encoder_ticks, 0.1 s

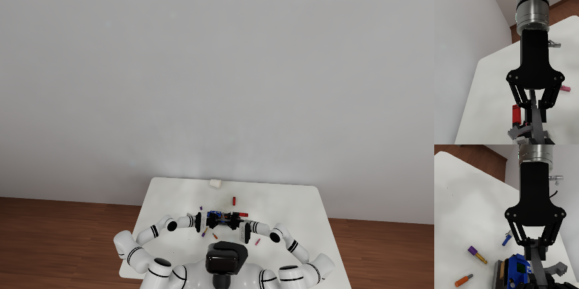R joints 13 87 -122 -113 68 40 -67, 312 -21 213, 34 74 -58, 86 0 51, 14. L joints -24 -76 133 106 -91 -26 76, 314 27 210, 34 -73 -59, -86 0 -50, 14. Camera -51 22 1338, 66 3 -75, 4 -100 0
2197,3036,665,763,2821,2498,1287,14,1775,1183,3566,3249,1014,1747,2917,14

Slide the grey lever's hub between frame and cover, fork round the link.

2198,3037,664,763,2820,2498,1289,0,1779,1181,3562,3246,996,1746,2937,24
